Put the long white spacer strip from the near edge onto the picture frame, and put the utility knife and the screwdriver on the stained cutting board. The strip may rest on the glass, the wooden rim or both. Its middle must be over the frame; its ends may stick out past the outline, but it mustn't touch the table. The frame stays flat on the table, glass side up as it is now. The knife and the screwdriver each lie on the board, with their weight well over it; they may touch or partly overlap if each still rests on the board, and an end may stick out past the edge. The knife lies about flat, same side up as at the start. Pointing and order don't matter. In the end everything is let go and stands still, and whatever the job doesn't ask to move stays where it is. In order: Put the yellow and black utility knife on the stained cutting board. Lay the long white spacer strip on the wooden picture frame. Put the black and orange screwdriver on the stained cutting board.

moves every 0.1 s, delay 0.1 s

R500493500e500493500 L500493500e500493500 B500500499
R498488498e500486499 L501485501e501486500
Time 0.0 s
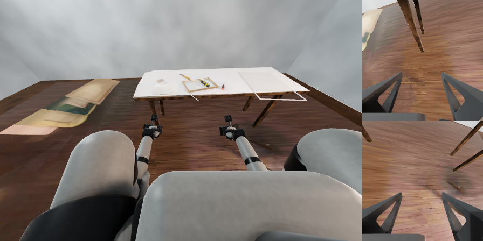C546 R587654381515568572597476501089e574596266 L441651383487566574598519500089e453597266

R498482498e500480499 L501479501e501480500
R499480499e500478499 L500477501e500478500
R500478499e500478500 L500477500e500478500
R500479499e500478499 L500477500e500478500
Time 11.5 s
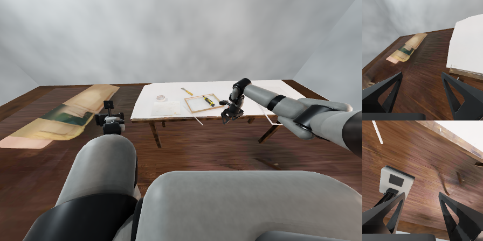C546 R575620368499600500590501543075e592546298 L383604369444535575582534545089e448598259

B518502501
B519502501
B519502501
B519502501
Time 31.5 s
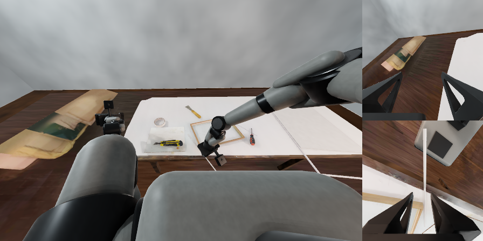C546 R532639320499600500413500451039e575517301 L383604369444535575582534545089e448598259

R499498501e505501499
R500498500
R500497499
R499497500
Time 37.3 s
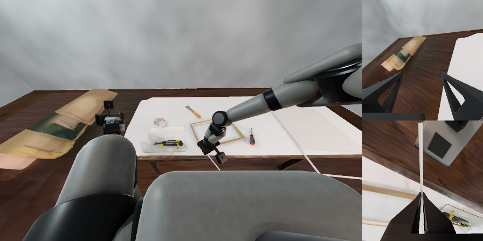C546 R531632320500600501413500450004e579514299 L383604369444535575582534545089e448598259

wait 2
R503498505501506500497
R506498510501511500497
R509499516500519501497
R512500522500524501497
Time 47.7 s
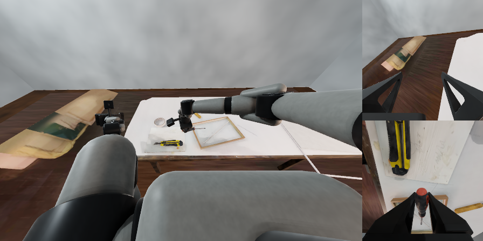C546 R496627356501600500489500599028e556540308 L383604369444535575582534545089e448598259

R428503506500509500490
R438510503500505500490
R446516500
R463522498
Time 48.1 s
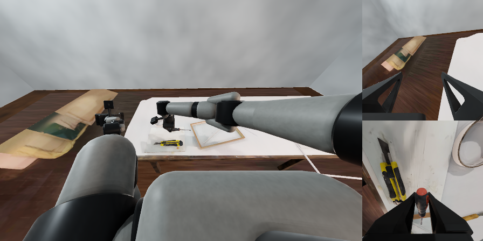C546 R473632359501600500498500600028e530545306 L383604369444535575582534545089e448598259

R478524496
R486517496e482509492
R491511494e498514497
R494504496500500501526
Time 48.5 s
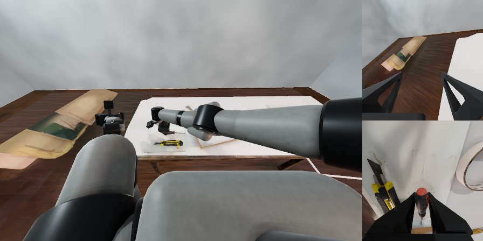C546 R468639358501600499497501600028e518547301 L383604369444535575582534545089e448598259

R500501499500500500526
R499498500501500500522
R501498502501501500505
R501498502
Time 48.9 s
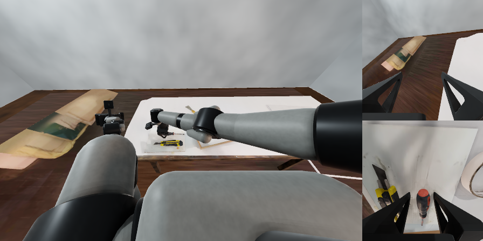C546 R467641357500600498496502600052e518549301 L383604369444535575582534545089e448598259

R501498503
R501498503
R500498501
R500498501
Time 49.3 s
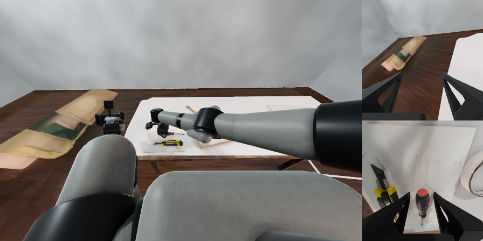C546 R467640358499600499497501600052e519549301 L383604369444535575582534545089e448598259

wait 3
R501489500
R500480500
R502464501
R506456499
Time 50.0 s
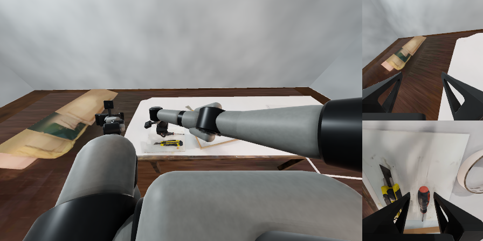C546 R466633357499600500497500600052e523547303 L383604369444535575582534545089e448598259

R515460487e541493515
R524466480e546495513
R524480478
R522488483
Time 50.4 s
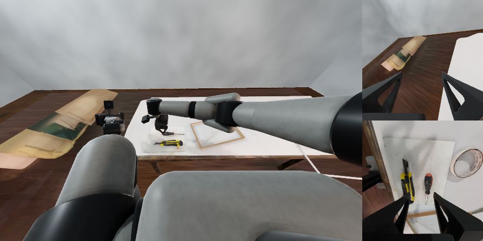C546 R471619350499600501496499600052e536545308 L383604369444535575582534545089e448598259

R512494492
R504497496
R501499498
R500499497
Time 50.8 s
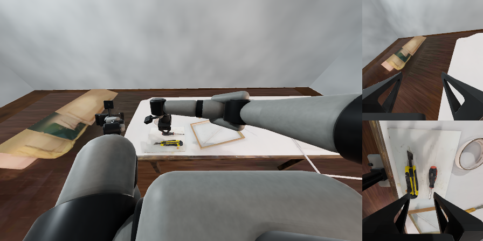C546 R474617348499600501497499600052e541544309 L383604369444535575582534545089e448598259

R500499497
R500499497
R501499498
hold
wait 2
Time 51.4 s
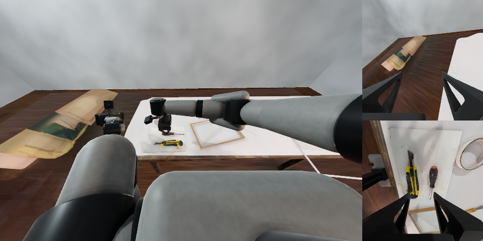C546 R474618348499600500497500600052e541544309 L383604369444535575582534545089e448598259

hold
hold
hold
hold
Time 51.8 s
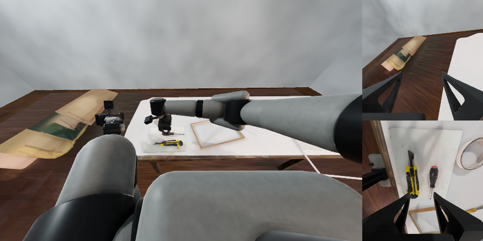C546 R474617348499600500497500600052e541544309 L383604369444535575582534545089e448598259

hold
hold
hold
hold
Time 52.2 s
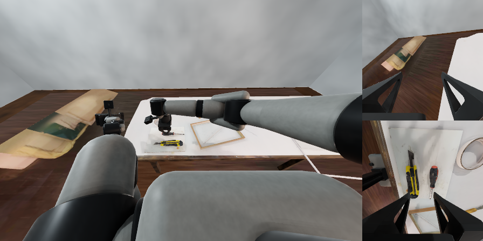C546 R474617348499600500497500600052e541544309 L383604369444535575582534545089e448598259

hold
hold
hold
hold
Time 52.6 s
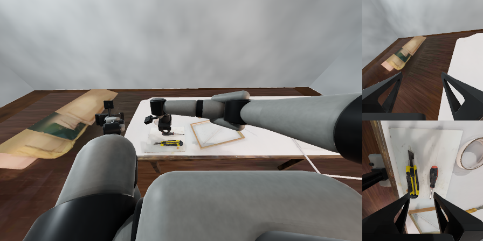C546 R474617348499600500497500600052e541544309 L383604369444535575582534545089e448598259

done
